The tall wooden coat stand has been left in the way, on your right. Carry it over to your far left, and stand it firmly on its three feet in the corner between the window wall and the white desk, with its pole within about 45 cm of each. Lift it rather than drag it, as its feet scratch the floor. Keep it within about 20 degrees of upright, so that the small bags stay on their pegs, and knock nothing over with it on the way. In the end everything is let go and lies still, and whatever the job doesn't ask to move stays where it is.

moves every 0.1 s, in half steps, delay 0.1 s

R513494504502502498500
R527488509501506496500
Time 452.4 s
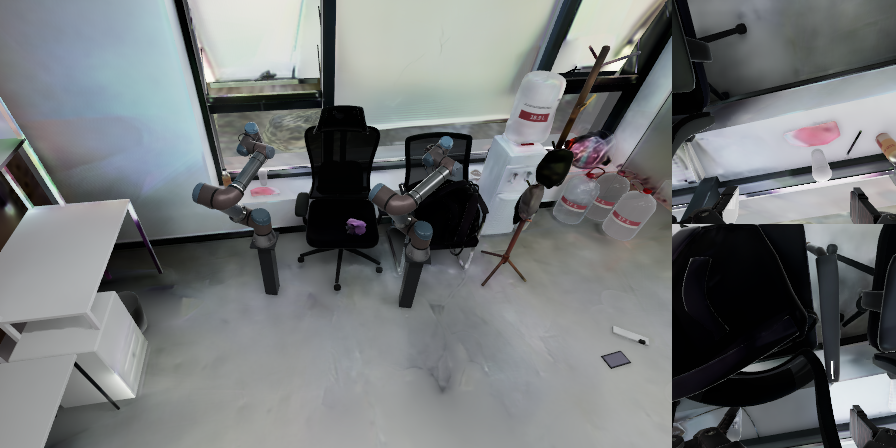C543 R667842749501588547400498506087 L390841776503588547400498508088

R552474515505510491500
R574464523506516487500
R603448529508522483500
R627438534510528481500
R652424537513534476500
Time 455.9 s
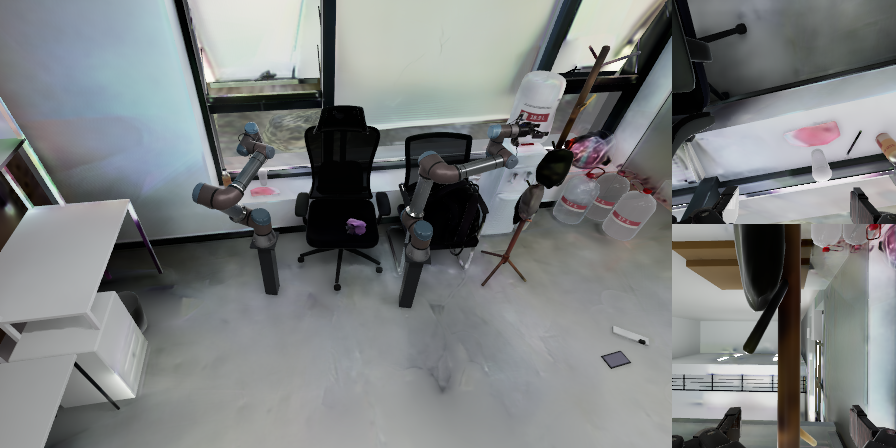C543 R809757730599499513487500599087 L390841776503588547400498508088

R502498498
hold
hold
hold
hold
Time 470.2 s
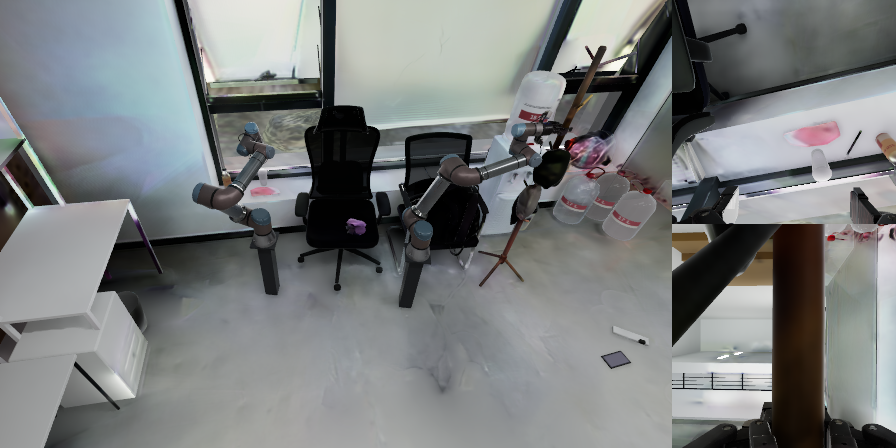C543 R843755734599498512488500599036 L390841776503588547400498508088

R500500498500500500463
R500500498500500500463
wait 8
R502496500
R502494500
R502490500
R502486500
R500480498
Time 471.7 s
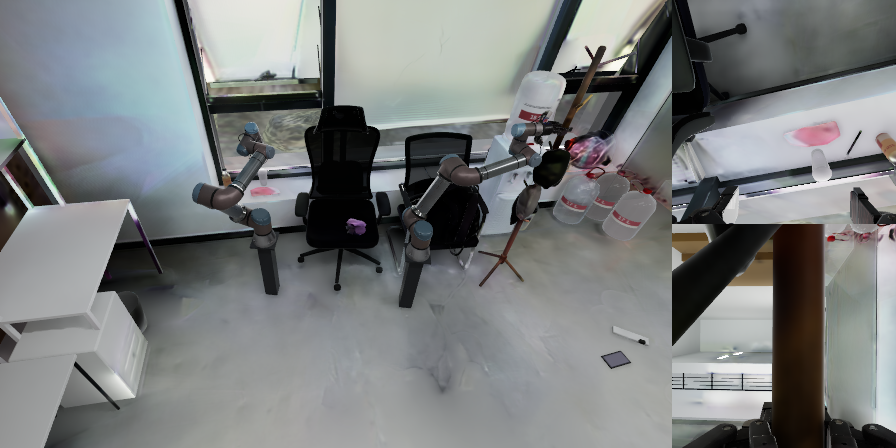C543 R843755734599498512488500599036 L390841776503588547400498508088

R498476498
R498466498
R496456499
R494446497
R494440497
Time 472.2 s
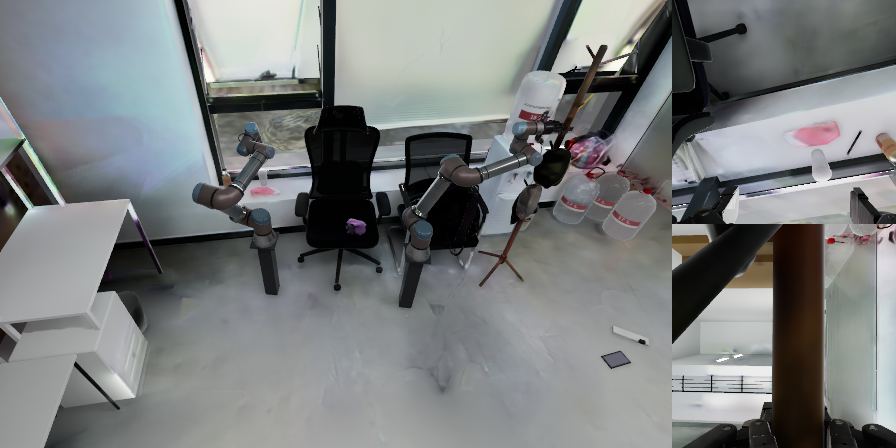C543 R844754734599499512488500599036 L390841776503588547400498508088

R494444497
R494442497
R494440497
R494446497
R494444497
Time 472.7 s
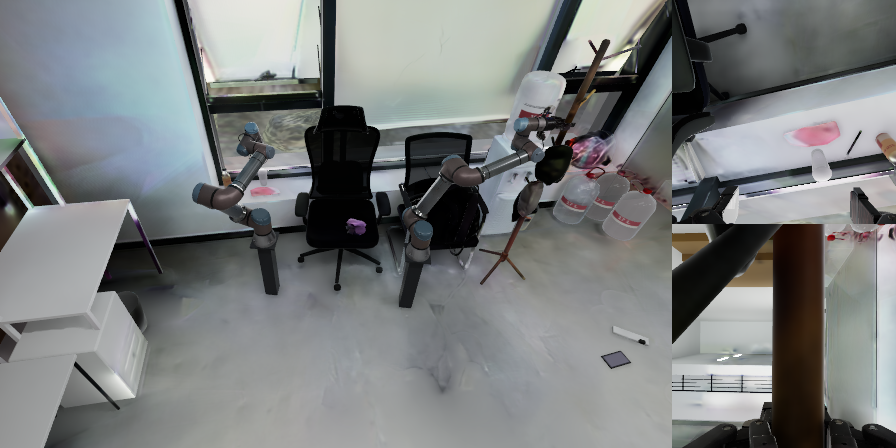C543 R844748734599499512488500599036 L390841776503588547400498508088

R494442497
R494446497
R494456497
R494466497
R494474497
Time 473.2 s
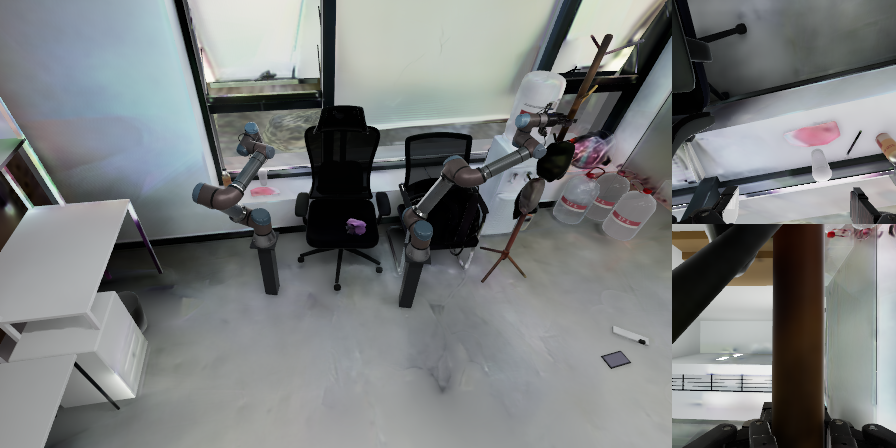C543 R844742734599499512488500599036 L390841776503588547400498508088

R494480497
R494482497
R494484497
R494484497
R494484497
R494484497
R494484497
R494484497
R494484497
R494484497
R494484497
R494484497
R494484497
R495484493
R495484491
R498484482502502498490
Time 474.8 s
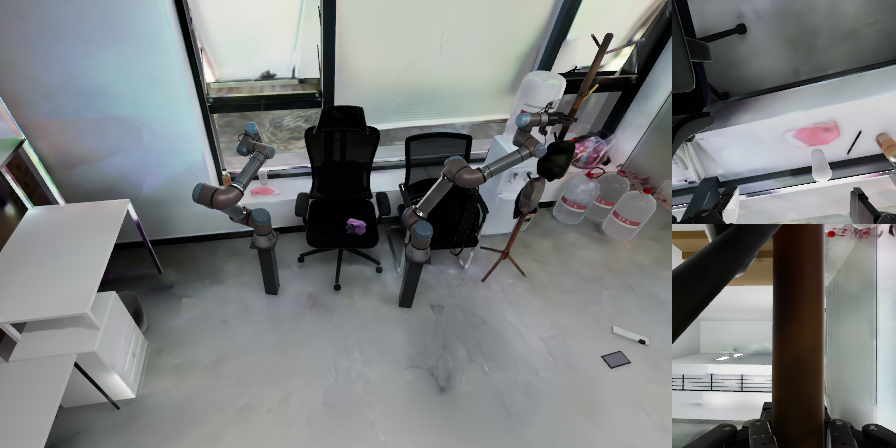C543 R844741734599499512488500599036 L390841776503588547400498508088

R501484476
R503484463502506498490
R508482453502508498490
R510482438501510496490
R515480426501512496490
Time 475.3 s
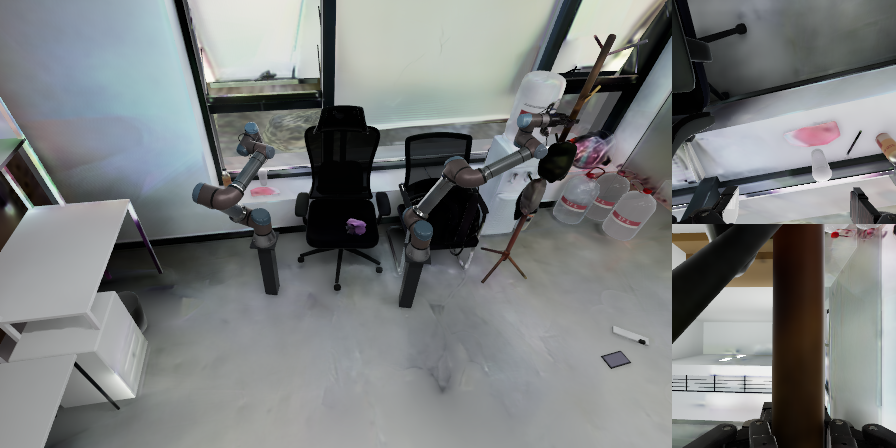C543 R846742730599500511489500599036 L390841776503588547400498508088

R521482409501514496490
R523482394501516496490
R524482376501520496490
R527482361501522496490
R528482343501526496490
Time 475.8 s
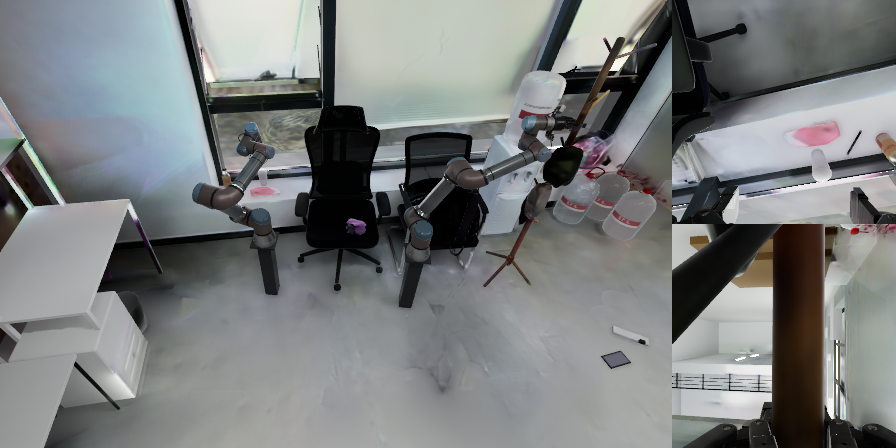C543 R850741717600500503497500600036 L390841776503588547400498508088

R527484329501528496490
R524484313501530496490
R523482299499532496490
R517484288499534496490
R512482277499534496490
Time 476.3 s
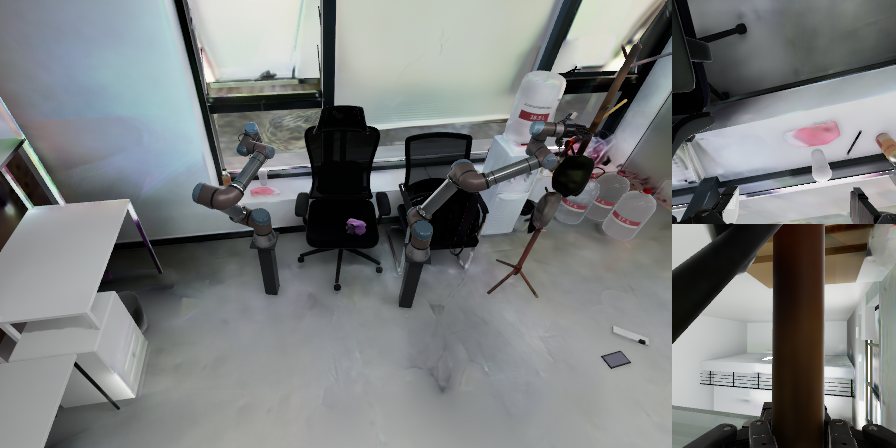C543 R855741691599499488512500599036 L390841776503588547400498508088

R505482270499536496490
R498482264499536496490
R490482261499538496490
R481482260499538496490
R471482262499538496490
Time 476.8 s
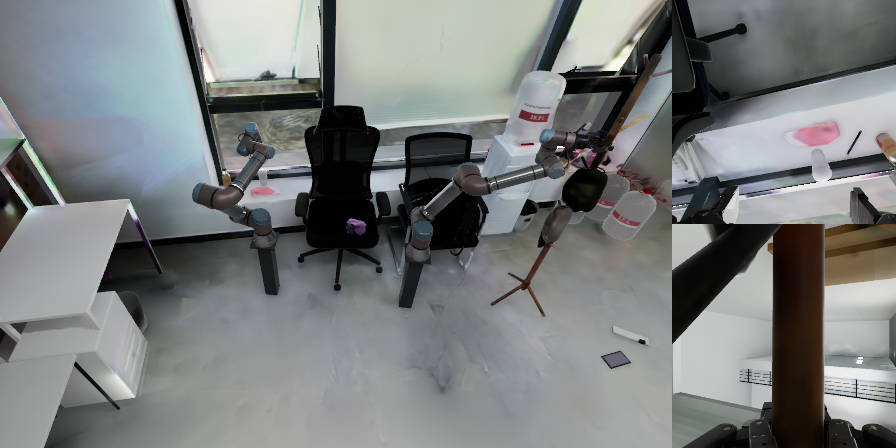C543 R858741657595499470530500595036 L390841776503588547400498508088

R465482260499538496490
R456482264499538496490
R448482265499538496490
R440482266499538496490
R432482269499538496490
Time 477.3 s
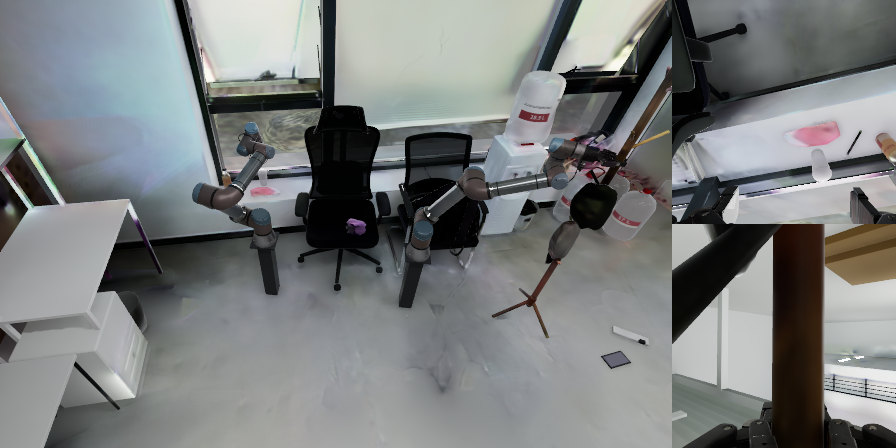C543 R855741625589499454546501589036 L390841776503588547400498508088

R422482270499538496490
R416482273499538496490
R407482276499538496490
R401482279499538496490
R392482284499538496490
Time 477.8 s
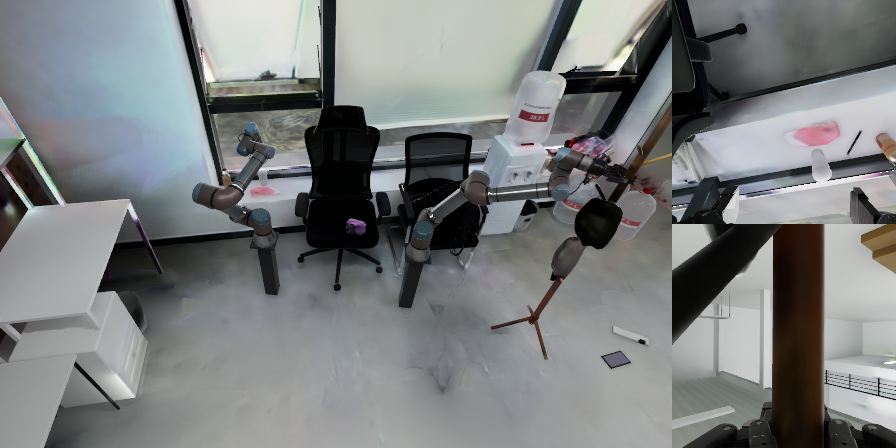C543 R844741586577499436564500577036 L390841776503588547400498508088

R386482287498538496490
R377482292498538496490
R371482297498538496490
R362482302498538496490
R356482305498538496490
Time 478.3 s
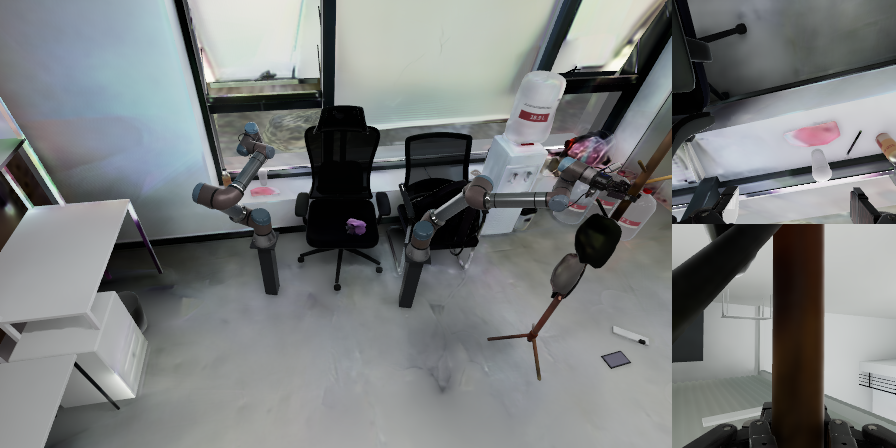C543 R830741557564499423577500564036 L390841776503588547400498508088

R349484312498540496490
R341482317498540496490
R336480323498540496490
R331482328498538496490
R326482335498538496490
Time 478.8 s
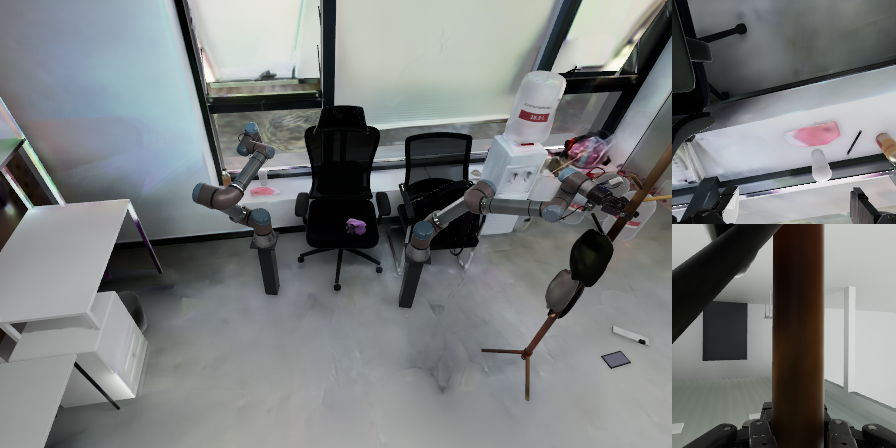C543 R807741525545499411589500545036 L390841776503588547400498508088

R322484341498538496490
R319484350498538496490
R319484360498536496490
R322484372498534496490
R328484383496534499490
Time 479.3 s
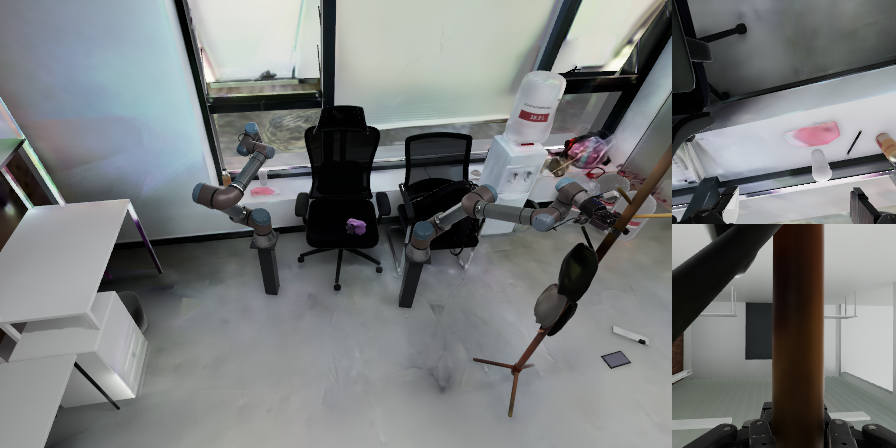C543 R781741500527499404596500527036 L390841776503588547400498508088

R335484396496532499490
R343484407496530499490
R355484420498526498490
R366486428498524498490
R380484441498522498490
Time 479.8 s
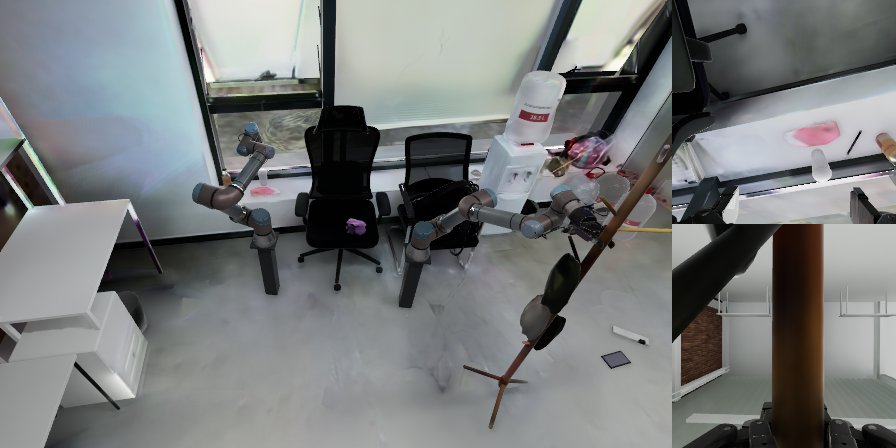C543 R758741484511499401599501511036 L390841776503588547400498508088

R391484451498520498490
R406484462496516497490
R419486468496514499490
R434486476496510499490
R447486483498508498490
